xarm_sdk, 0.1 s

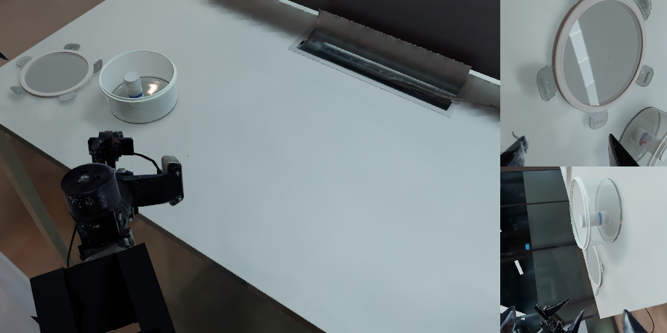R 280 91 150, 69 68 -26, -25 -10 -96, 67. L 306 498 96, 56 -9 -82, 81 -17 57, 52. Camera 4 -390 748, 50 39 -77, 62 -78 0
right.set_servo_cartesian([280.3, 91.4, 150.1, -104.9, 5.8, -46.9])
right.set_gripper_position(650)
left.set_servo_cartesian([306.2, 497.7, 96.5, 145.5, -1.5, 79.0])
left.set_gripper_position(507)

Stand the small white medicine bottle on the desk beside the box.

right.set_servo_cartesian([280.4, 91.4, 150.3, -104.9, 5.8, -46.9])
right.set_gripper_position(647)
left.set_servo_cartesian([319.5, 473.9, 111.5, 149.3, -5.1, 69.7])
left.set_gripper_position(512)
